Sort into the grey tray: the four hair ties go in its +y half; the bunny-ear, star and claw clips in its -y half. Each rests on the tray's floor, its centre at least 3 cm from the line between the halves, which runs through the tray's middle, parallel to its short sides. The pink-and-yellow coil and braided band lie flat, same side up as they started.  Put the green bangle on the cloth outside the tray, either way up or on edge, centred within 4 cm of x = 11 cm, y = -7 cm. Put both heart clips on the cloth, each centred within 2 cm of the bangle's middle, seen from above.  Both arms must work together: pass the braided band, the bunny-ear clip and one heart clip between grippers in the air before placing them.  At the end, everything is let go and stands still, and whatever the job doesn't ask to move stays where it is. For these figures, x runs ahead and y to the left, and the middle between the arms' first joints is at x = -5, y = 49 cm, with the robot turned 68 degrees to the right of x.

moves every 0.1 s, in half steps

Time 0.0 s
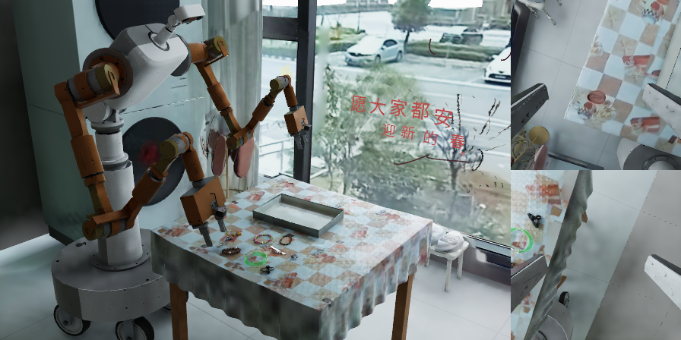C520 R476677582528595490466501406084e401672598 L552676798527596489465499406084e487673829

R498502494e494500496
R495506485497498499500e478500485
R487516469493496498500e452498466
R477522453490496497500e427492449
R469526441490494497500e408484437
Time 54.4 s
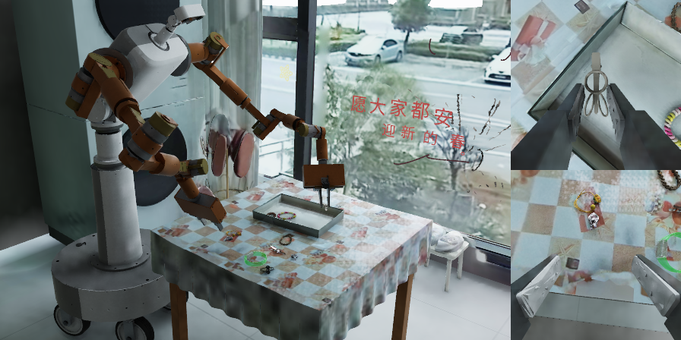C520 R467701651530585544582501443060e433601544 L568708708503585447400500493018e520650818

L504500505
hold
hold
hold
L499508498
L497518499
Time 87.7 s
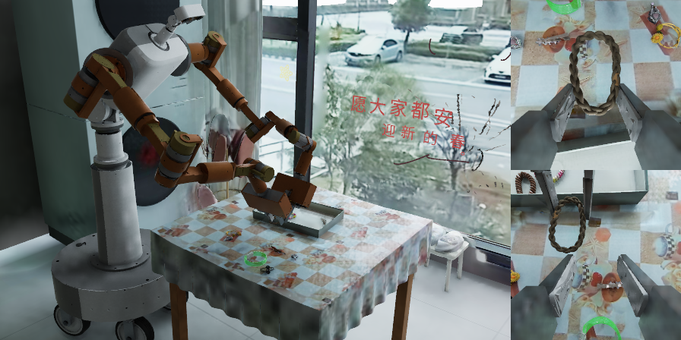C520 R521701661532585542580500440034e448620565 L524709683460583461428498570033e513646786

L494498646497528503500e471570593
L511500670497524499500e464570602
L526500682499520498500e461562599
L530500676502514495500e461550588
L523500644502508495500e466536571
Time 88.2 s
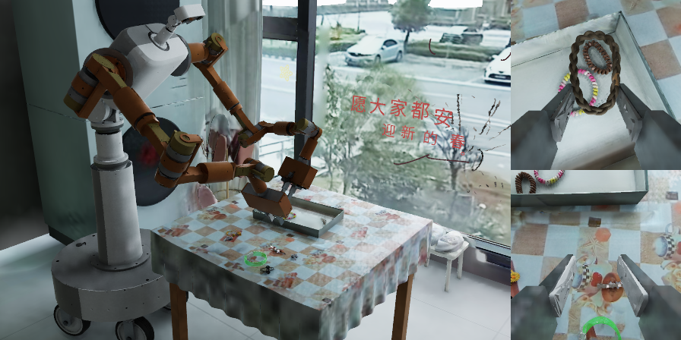C520 R521701661532585542580500440034e448620565 L529708728456584469444500583033e505662809

L513502591e479520543
L504504535e493508515
L500502506
hold
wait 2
L499508498
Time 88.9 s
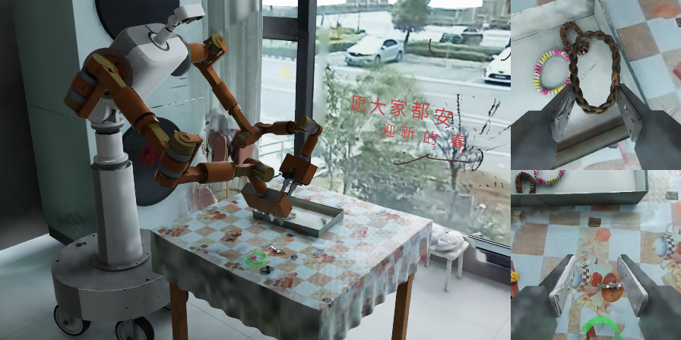C520 R521701661532585542580500440034e448620565 L530709736455584470444500583033e502664814

L499518498
L497522499
L497520499
L497520499
L500522500
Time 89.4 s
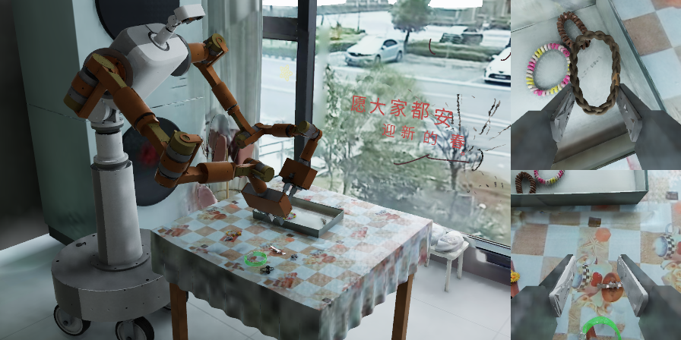C520 R521701661532585542580500440034e448620565 L530714735456584470444501583033e501665814

L500522500
L499520498
L497518499
L498518501
L500514500
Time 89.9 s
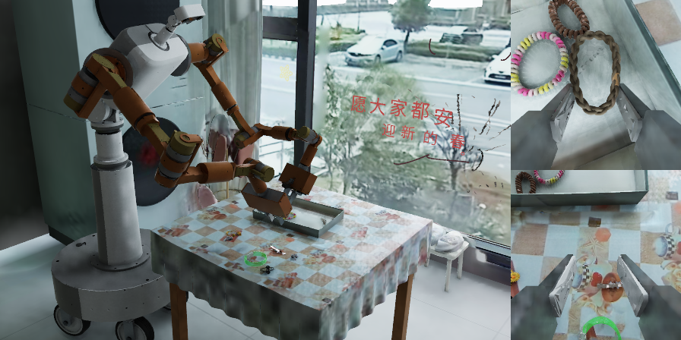C520 R521701661532585542580500440034e448620565 L530719735456584470444501583033e500665814

L500510500
L500508500
L500506500
L500504500502500499515
L500502500502500499515
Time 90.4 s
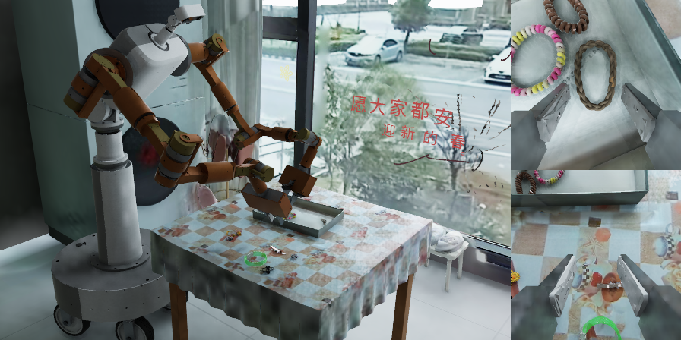C520 R521701661532585542580500440034e448620565 L530721735456585470444500583046e500665814

hold
hold
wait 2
L500490500
L500478500
L500474500
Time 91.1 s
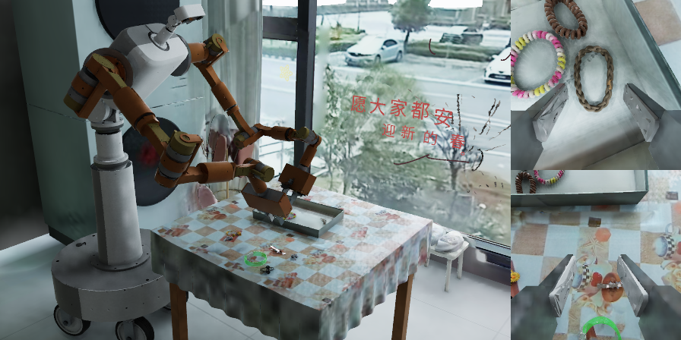C520 R521701661532585542580500440034e448620565 L529719735456585471445500583048e500665814

L500474500
L500474500
L503474501
L502474499
L500474500
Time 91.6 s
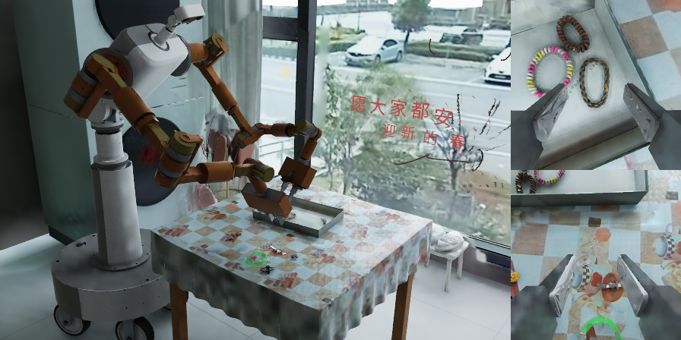C520 R521701661532585542580500440034e448620565 L529712735456585471445500583048e501665814

L500474500500500500495
L500474500500500500495
L500486500
hold
hold
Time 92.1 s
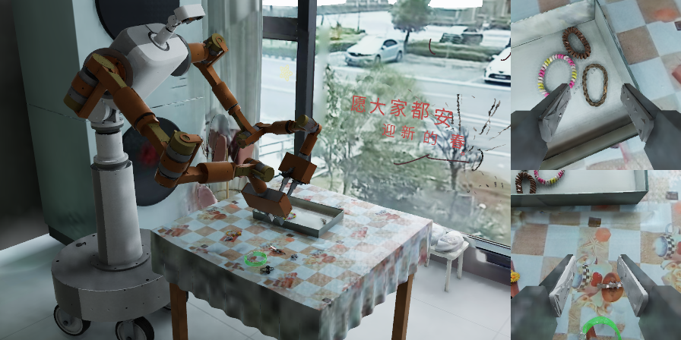C520 R521701661532585542580500440034e447620565 L529707735456585471445500583043e502664813

hold
R475512502498498501500e492504494
R412538508496492499500e470516481
R345554517497486499500e448524466
R309552523500482500500e435526459
R320532523504482501500e439520464
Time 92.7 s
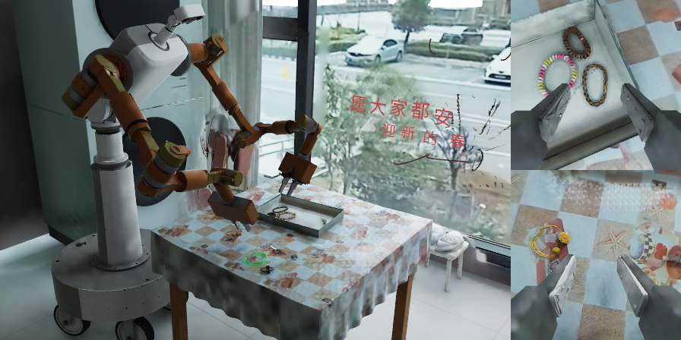C520 R487711666527585545586500449034e438624559 L529707735456585471445500583043e502664813

R379512517504488501500e460512476
R453502506e484504491
R494500500
hold
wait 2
R500504500500506500500
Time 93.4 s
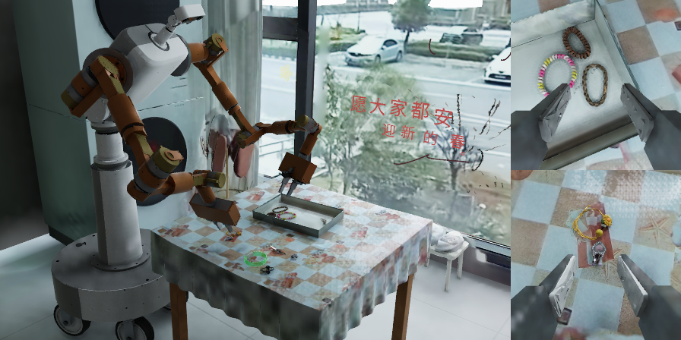C520 R476712667526585547587500451034e433626556 L529707735456585471445500583043e502664813

R500508500500510500500
R498508501500508500500
R497506499500506500500
R498506501500506500500
R498506501500506500500
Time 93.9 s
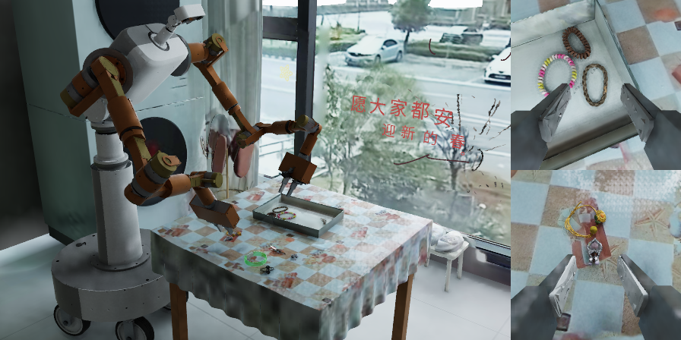C520 R476714667529585544583500444034e431628557 L529707735456585471445500583043e502664813

R500504500500506500500
R500504500
R498506501499504498500
R498504501
R498504501e510494503
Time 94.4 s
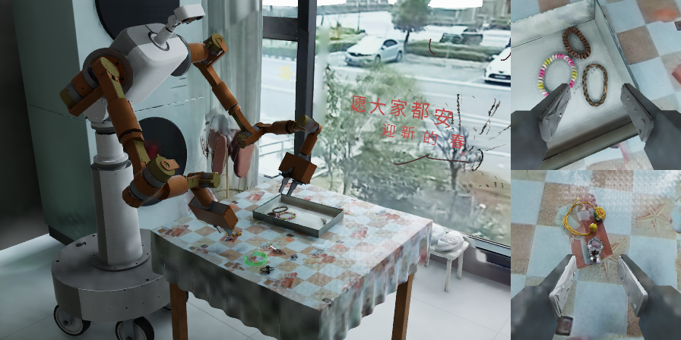C520 R476715667531585543581500441034e430630557 L529707735456585471445500583043e502664813

R500504500e513490502
R503504501
R503504501
R500504500
R500504500
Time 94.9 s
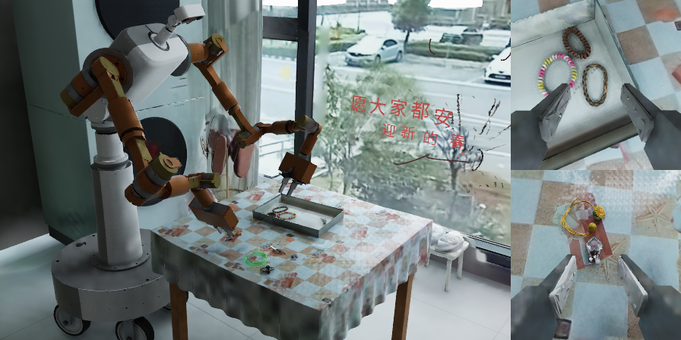C520 R476716667532585543581499441034e431629557 L529707735456585471445500583043e502664813

R500504500
hold
hold
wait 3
R496508501
R494518502
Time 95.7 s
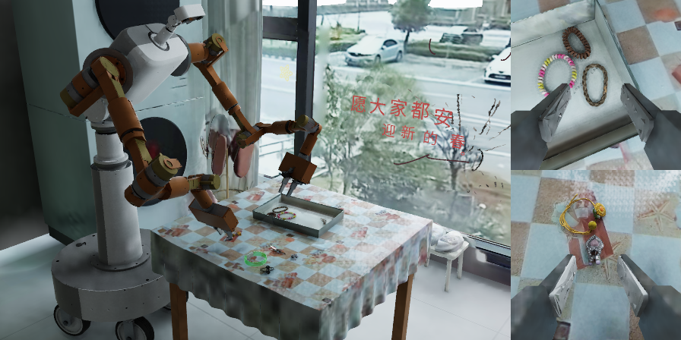C520 R476717667532585543581499441034e431630558 L529707735456585471445500583043e502664813

R496520501
R498518501
R500514500
R500512500
R500508500
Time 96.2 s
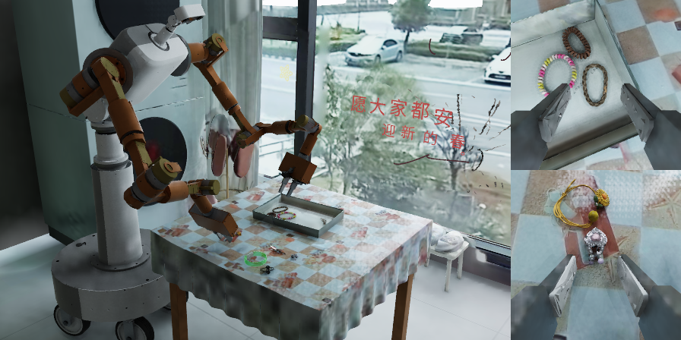C520 R476721667532585543581499441034e430632559 L529707735456585471445500583043e502664813

R500506500
R500506500
R500506500
R500502500500502500495
R498500501500502500495
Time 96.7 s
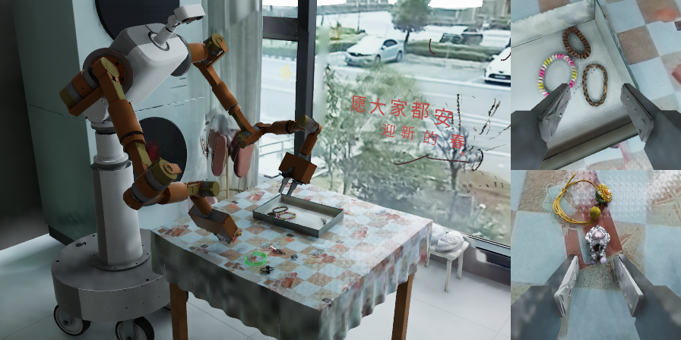C520 R475723667532584543581499441029e430633559 L529707735456585471445500583043e502664813

R498502501500500500495e506494500
R500500500500500500495e508492499
R500500500500500500495
R502500499500500500495
R502500499500500500495
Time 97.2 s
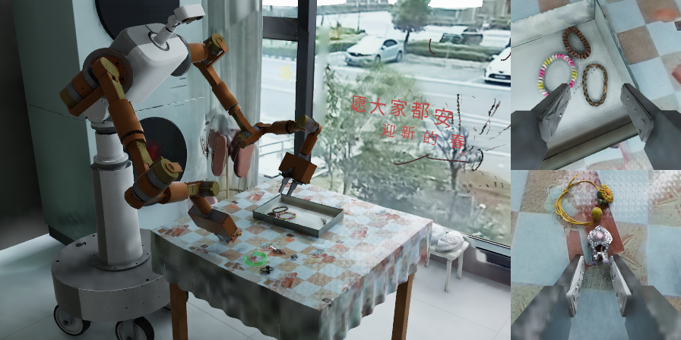C520 R475723667532584543580500441019e430632559 L529707735456585471445500583043e502664813

R500500500500500500495
R499500498500500500495
R499500498500500500495
R500500500500500500495
R500500500500500500495
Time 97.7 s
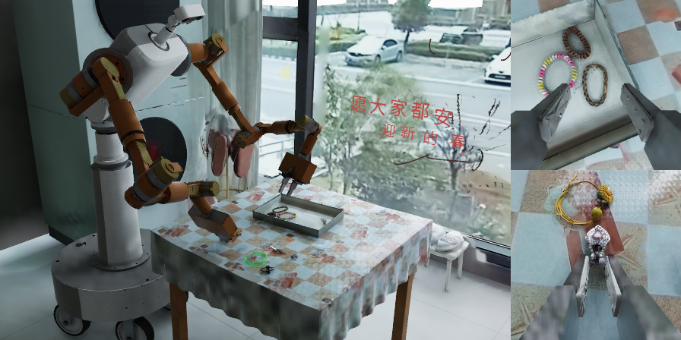C520 R475723668532584543580500441012e430632559 L529707735456585471445500583043e502664813

R500500500500500500495
R500500500500500500495
R500500500500500500495
R500492500500500500508
R500482500
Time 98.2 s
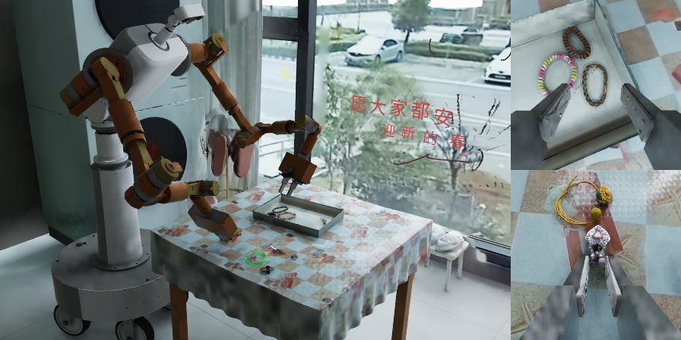C520 R475722667532584543581500441012e431632559 L529707735456585471445500583043e502664813

R502476499
R500474500
R500476500
R500476500
R500474500
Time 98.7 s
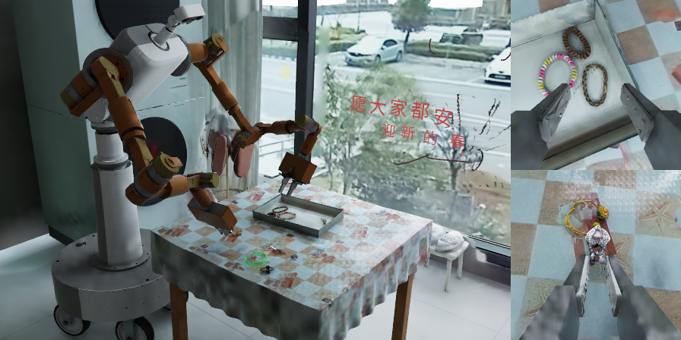C520 R475715667532584543581500441012e432629557 L529707735456585471445500583043e502664813

R502474499
R502476499
R502476499
R500476500e516478497
R500476500e518476496
